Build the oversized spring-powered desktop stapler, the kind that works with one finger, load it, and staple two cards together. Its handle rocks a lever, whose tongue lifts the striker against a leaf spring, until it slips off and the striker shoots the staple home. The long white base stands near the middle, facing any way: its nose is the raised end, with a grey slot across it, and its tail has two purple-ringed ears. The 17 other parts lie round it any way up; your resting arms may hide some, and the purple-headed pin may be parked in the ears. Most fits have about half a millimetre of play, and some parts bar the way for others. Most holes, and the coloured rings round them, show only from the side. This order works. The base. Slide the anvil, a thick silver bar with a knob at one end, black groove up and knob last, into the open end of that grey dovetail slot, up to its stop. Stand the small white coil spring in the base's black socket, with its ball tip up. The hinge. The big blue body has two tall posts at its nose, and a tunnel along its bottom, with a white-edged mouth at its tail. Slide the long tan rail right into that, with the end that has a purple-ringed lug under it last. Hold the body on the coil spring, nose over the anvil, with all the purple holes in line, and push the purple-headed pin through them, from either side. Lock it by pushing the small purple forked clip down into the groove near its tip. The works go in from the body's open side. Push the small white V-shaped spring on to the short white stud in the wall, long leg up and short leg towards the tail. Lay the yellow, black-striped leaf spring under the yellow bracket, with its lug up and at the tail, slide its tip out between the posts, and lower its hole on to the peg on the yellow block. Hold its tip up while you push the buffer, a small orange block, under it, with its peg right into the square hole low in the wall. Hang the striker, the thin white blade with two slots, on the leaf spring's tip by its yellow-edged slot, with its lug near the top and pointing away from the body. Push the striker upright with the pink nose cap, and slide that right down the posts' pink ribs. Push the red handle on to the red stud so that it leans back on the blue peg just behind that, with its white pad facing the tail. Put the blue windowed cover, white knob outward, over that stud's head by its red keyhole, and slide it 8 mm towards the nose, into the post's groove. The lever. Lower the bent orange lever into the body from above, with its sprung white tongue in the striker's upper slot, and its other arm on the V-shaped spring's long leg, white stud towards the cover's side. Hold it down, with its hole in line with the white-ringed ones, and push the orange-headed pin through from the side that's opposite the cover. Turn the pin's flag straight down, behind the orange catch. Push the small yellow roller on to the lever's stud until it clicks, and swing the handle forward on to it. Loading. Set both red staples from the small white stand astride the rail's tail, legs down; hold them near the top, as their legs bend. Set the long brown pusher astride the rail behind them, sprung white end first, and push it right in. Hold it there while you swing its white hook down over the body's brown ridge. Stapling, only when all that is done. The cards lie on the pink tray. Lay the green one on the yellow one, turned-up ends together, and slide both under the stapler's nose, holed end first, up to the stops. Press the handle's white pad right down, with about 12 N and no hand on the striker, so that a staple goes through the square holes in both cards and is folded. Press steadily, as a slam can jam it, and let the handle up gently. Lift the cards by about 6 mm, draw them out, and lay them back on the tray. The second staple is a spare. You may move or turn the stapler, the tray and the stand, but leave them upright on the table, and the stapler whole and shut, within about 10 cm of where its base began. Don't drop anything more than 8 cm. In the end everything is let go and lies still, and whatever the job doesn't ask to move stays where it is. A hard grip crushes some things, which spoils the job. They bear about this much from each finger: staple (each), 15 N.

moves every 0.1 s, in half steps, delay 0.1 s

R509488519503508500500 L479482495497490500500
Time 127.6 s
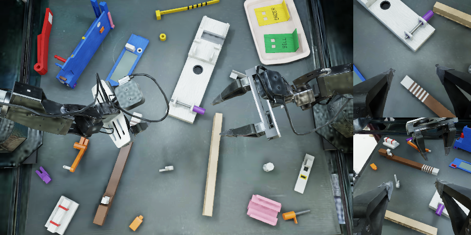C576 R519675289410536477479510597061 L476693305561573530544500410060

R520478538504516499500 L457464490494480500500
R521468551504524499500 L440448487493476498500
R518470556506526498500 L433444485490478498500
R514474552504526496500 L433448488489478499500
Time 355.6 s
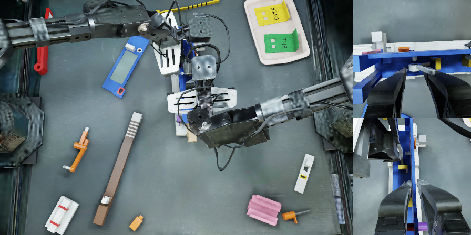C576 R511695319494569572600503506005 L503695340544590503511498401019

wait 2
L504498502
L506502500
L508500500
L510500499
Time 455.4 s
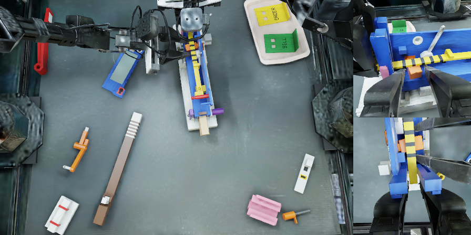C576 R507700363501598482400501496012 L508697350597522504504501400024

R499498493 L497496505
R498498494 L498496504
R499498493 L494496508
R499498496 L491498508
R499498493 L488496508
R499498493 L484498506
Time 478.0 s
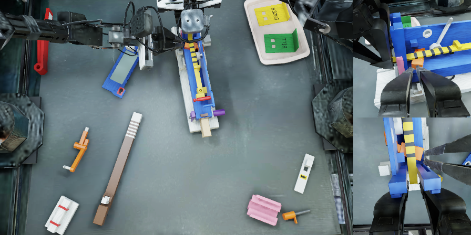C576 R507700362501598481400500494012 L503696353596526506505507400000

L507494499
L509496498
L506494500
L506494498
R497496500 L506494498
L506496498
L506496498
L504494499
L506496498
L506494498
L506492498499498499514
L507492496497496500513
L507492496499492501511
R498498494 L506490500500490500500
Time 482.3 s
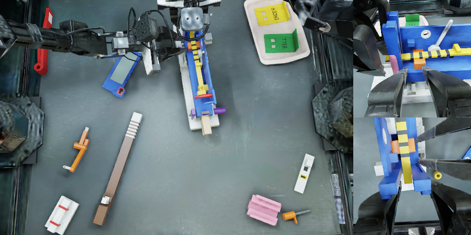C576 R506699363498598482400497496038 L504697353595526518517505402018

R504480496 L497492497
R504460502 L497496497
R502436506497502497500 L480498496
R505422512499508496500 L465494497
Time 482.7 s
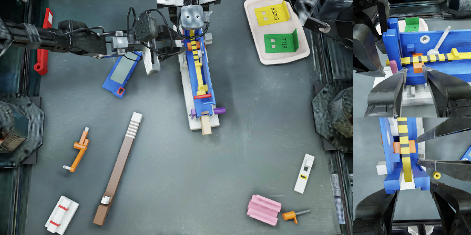C576 R506694362500598482400499495039 L504695352595525517517506402018

R506422516499510496500 L459492496
R522414507498520491500 L454468512502494496500
R537404499495530486500 L449446521506492492500
R551408482497536481500 L454414536511488488500
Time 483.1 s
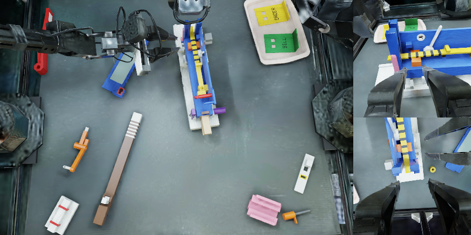C576 R509678361502598480400503505039 L497689352596522519518507402018

R560414468498538480500 L460394549512484487500
R559436464498534483500 L472402547509484489500
R555458462498528486500 L482418546507484493500
R552474462499526484500 L490428543504484496500
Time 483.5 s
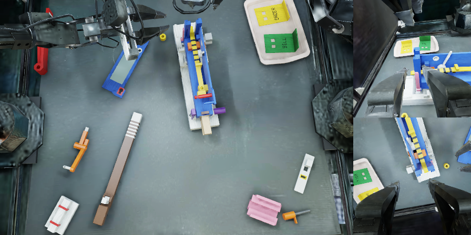C576 R518665354507597478404513526039 L491671358595514528526513404018

R538486477499518487500 L497446535503488497500
R540488473499520487500 L505444539499486501500
R549494467499524484500 L514436543496482504500
R552492462499526484500 L519432542494480505500
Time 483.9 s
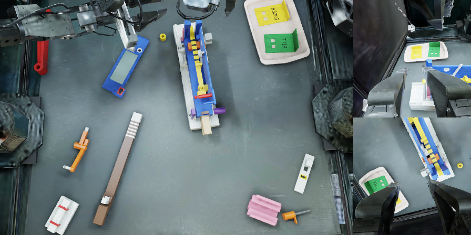C576 R526662347511596476410520538039 L491661363592515536534514407018

R554496455501528483500 L531440534488480508500
R560500450502530482500 L541454528484480512500
R551506458501524483500 L537466523485482510500
R551508455502524485500 L540480515481482512500
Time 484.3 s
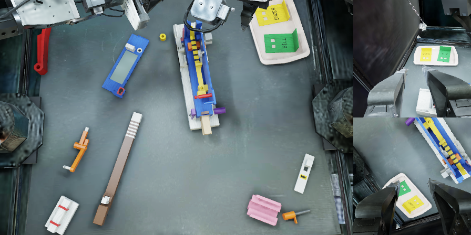C576 R535660337516596475419527552039 L495652367586522545544509411018

R557514452504530480500 L546494513476480516500
R549514459504526483500 L543502510479482516500
R551518458502524482500 L545510503481482517500
R552522453504528480500 L544514501483480517500
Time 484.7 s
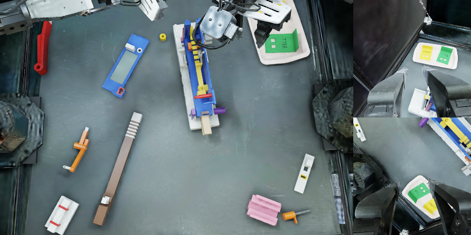C576 R544660328520595474431532565039 L500650368579535550554501416018

R546520459504524483500 L540516499484482515500
R546524456505524482500 L539520492482482516500
R552528451505526479500 L540524491481478517500
R545526454504522480500 L535520491482480513500
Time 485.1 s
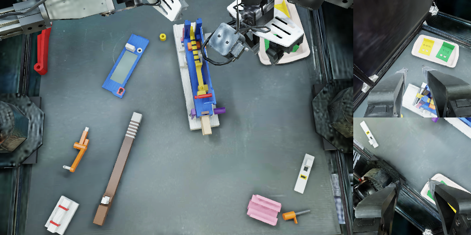C576 R552662318525593474446535577039 L506653366569548554563496423018

R545530454505522482500 L535526482482478513500
R548534452507526478500 L534526481484474515500
R543532459507524481500 L529528485486478515500
R544536456507524481500 L528528478488476513500
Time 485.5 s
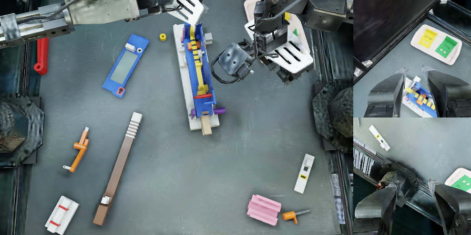C576 R560664309530592474462536585039 L510657360558559557573494432018

R545540452508526479500 L527532473487472512500
R539538457507522481500 L523530477489474512500
R541540456508522482500 L522530470492474512500
R545544454511526479500 L519534467492470512500
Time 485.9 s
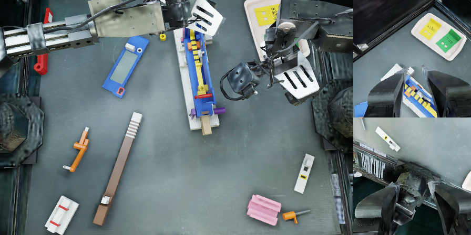C576 R567668300534591474478534591039 L513661354545567559583493445018

R539540460510522481500 L516532473494474511500
R536546460510522481500 L515532468497472511500
R541552456513526478500 L512536465498466510500
R536548462511522482500 L509532474500470508500
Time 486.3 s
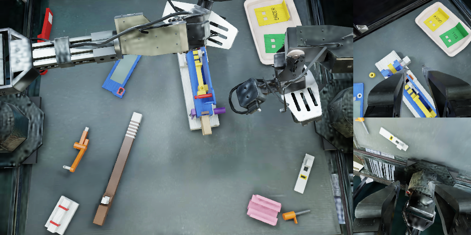C576 R574674290538589475496529596039 L514667347529573562592496461018

R535550461512520481500 L508532466502472509500
R536558460514524480500 L505532466504466507500
R533552465512520481500 L502528472504470504500
R532558466514522480500 L503530468507470502500
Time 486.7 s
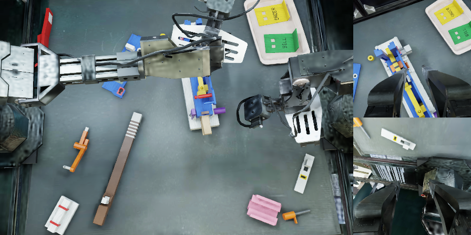C576 R579680282542588476510522597039 L515673339515574565597500478018

R533566465517524480500 L500530467510466502500
R530562471515520481500 L499528474510470502500
R526570475515520481500 L497530470511472503500
R522572480517520480500 L496524474513472499500
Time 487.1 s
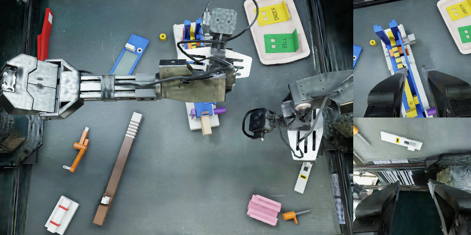C576 R583688275545586476525513596039 L515678331503572569600501494018

R521572484515520481500 L494526478513472499500
R519558491512514484500 L495516486510480499500
R514550495511512488500 L496512490510484499500
R511546501511510488500 L496510498510486499500
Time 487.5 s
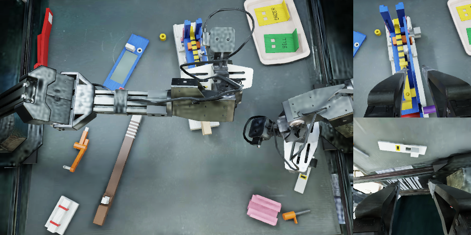C576 R585697271547585477535506594039 L514682326495569572600501506018

R511544503509508489500 L499506499510488499500
R511540506508506488500 L499504501509490498500
R511536506506506489500 L499504501507490499500
R511534506506504489500 L499504499507492499500
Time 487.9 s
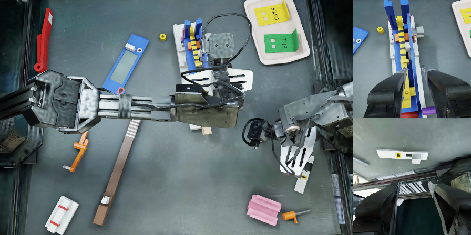C576 R584701270548585478538503592039 L514683325492567574599500511018

R511532506506504489500 L497504500507492499500
R514532506506504489500 L499504499507492499500
R512528508508504491500 L499504499507494499500
R511522509506504492500 L499502501507494499500
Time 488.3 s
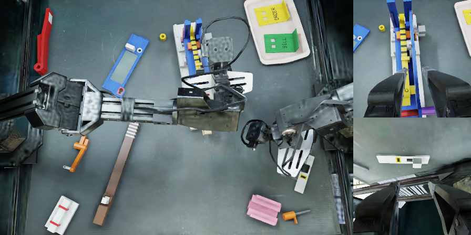C576 R584704269548585478540501592039 L514684324490566574599499514018

R512518511505502490500 L500500506506496500500
R512516511503502492500 L498500507506496500500
R512516511503502492500 L500498508506496500500
R512514511505502493500 L500496508
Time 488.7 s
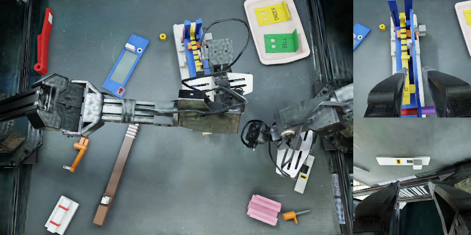C576 R585705269549584478540500591039 L514684324489565575599499515018

R509512510503500495500 L500500506
R505506506
R501504504
hold
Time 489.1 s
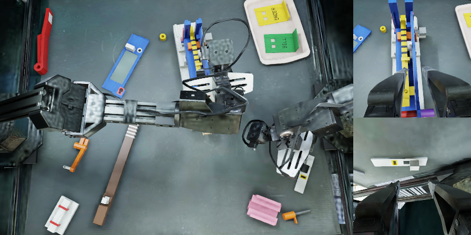C576 R586706270551583480540498592039 L514684325488564576599499516018

hold
hold
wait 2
R511514498 L498508515
R519528497500500503500 L496518528500500503500
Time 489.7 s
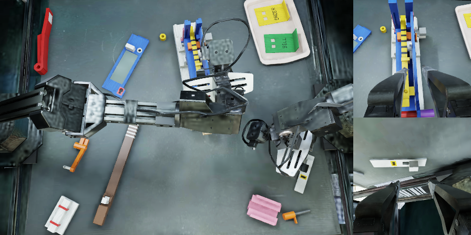C576 R586707270551583480541497591039 L514684325489564576599499516018

R516526494 L494520529
R515522492 L491514532
R515520490 L493512525
R515520490 L492510521
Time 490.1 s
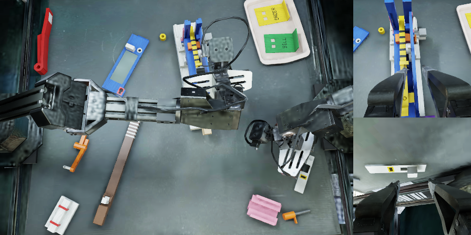C576 R588712270550584479542498591039 L514688328488564576599500516019

R513518491 L493506517
R510514494 L492502515
R509512492 L492498512
R512512492 L494494511
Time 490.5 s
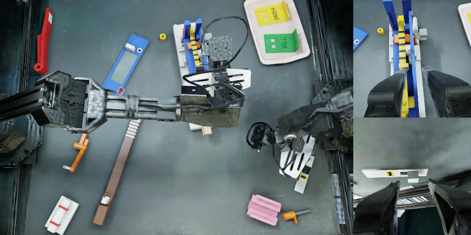C576 R590714269550584479542498591039 L514689329488564576599500515019

R512514492 L492494509
R509510492 L494494508
R506506495 L494492508
R504502496 L495488507
